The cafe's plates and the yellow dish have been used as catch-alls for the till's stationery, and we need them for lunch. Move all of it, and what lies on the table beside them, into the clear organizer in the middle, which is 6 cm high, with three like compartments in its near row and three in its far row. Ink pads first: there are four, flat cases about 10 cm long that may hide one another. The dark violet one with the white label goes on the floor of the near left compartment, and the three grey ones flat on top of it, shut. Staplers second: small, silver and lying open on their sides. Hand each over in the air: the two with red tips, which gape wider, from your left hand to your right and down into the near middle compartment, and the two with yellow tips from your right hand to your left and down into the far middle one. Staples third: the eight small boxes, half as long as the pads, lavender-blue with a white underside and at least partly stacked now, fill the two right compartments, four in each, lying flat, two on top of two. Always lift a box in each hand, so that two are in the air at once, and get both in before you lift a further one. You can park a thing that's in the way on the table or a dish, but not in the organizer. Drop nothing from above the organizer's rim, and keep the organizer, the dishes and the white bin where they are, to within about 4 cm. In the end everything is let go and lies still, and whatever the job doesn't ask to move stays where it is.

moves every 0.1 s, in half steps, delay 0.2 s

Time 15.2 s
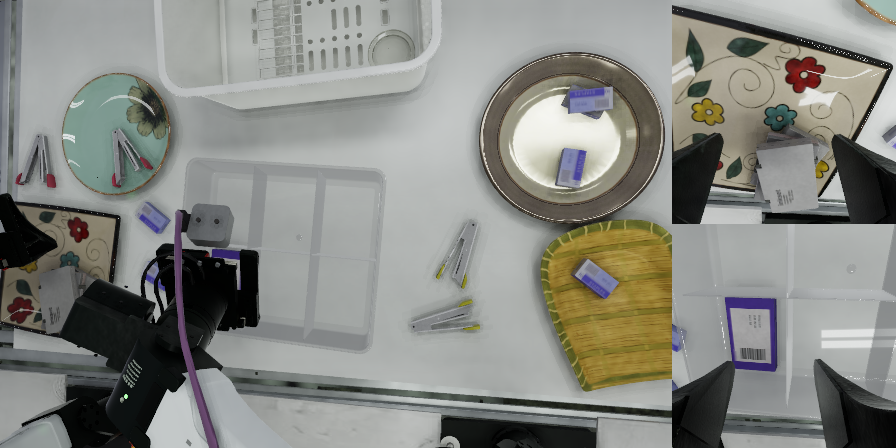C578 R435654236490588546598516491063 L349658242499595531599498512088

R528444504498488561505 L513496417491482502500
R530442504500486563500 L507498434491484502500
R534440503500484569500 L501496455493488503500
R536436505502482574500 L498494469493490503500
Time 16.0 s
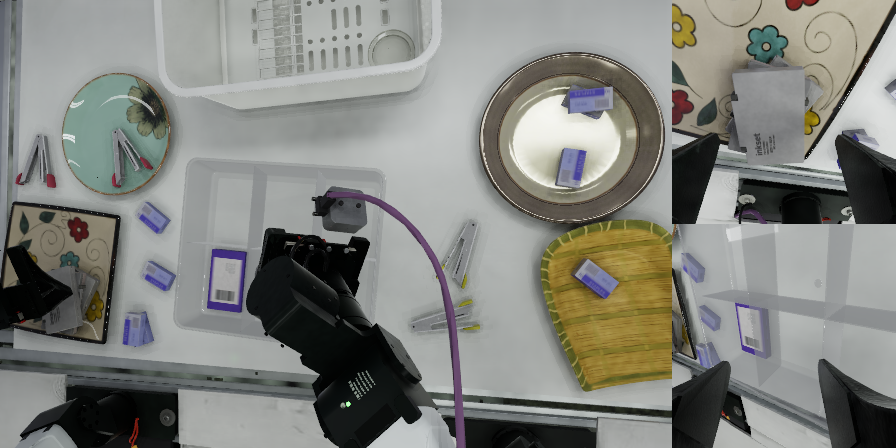C578 R457649241450573547579560489071 L354658228496596528598498519091

R544414494511470590500 L495492485498494502500
R549410491511468590500 L496492491
R547408487513468588505 L497496495
R548404485516466585505
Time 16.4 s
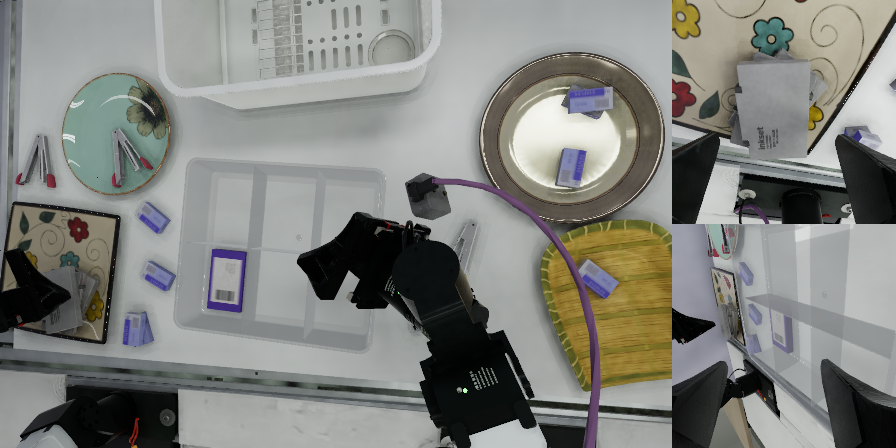C578 R472645245426547549548587488074 L353657226495596527598499522091

R535414480515466570500
R523424476513466558500 L499498504
R513430474514470544500 L499498504
R509440473514472533500 L499498504
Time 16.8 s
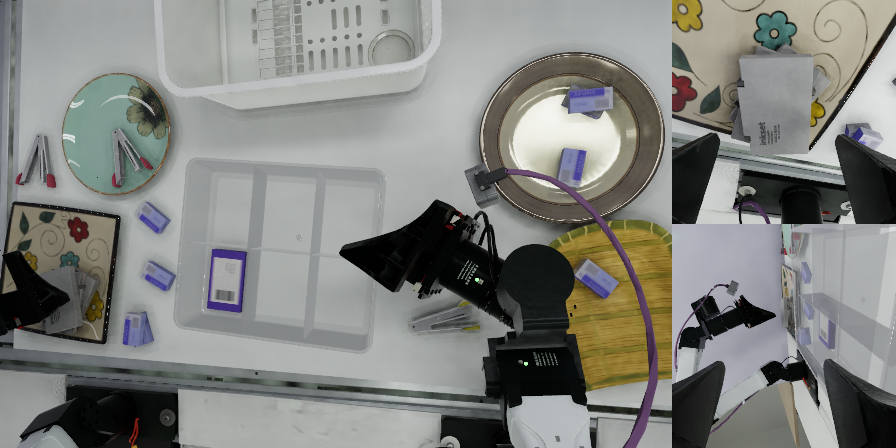C578 R481639248415520549518598491078 L353657225495596526598499522091

R505456475510476520500 L499498504
R502466478508480512500 L499498504
R496476479505484507500 L499498504
R495486483499486504500 L499498504
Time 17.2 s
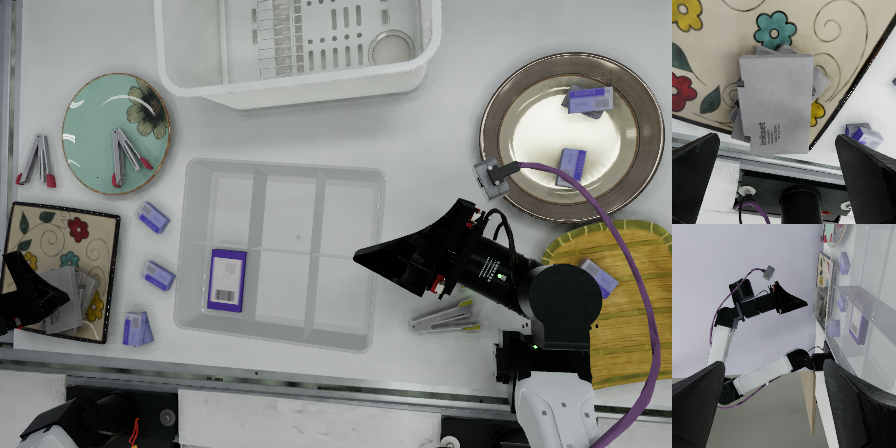C578 R483633247410504544503600498078 L353657225495596526598499522091

R495492485497488504500 L499498504
R496496487496488501500 L499498504
R496496489498488502500 L499498504
R497498493498492502500 L499498504
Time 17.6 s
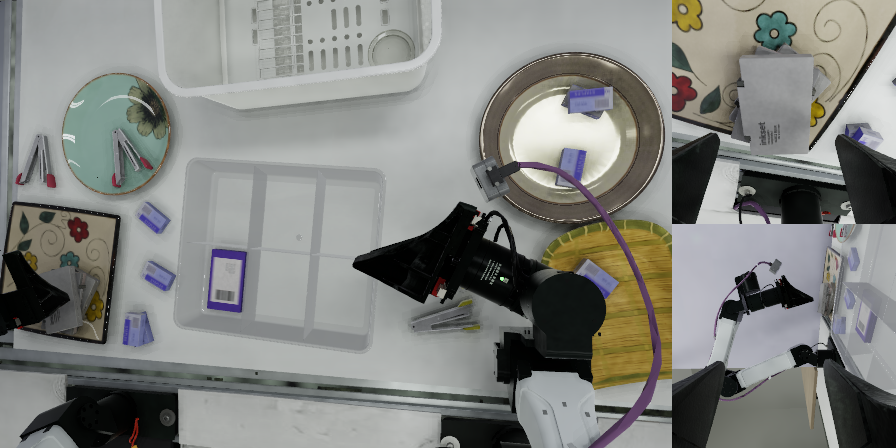C578 R483631246409502542502600499078 L353657225495596526598499522091

L499498504
R499496504 L499498504
R501494504
R501494506
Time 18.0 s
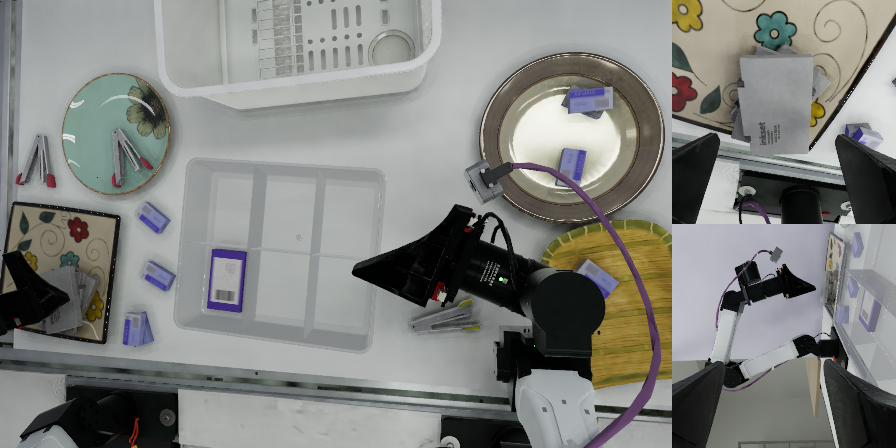C578 R482632244407502538501600497078 L353657225495596526598499522091

R501496504
R501498504
hold
hold
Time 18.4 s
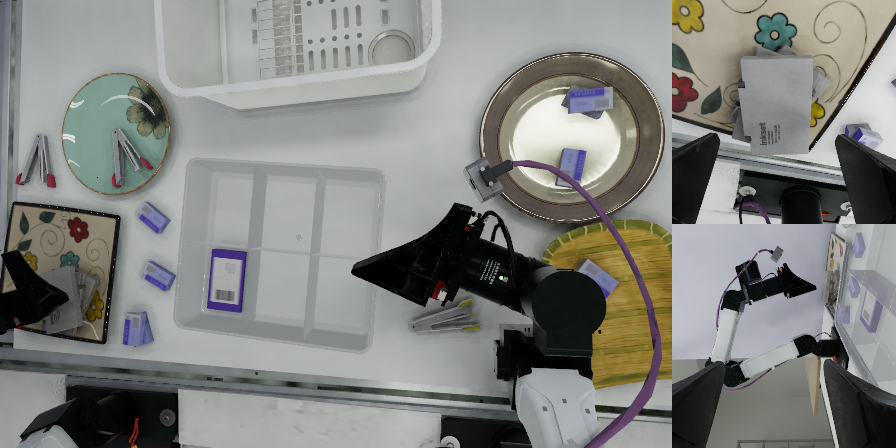C578 R482631244407501538501600498078 L353657226495596527598499522091

L500514500
L500526500500500502500
L500544500500498502500
L501564494498496502500
L504566491496496501500
L501556494
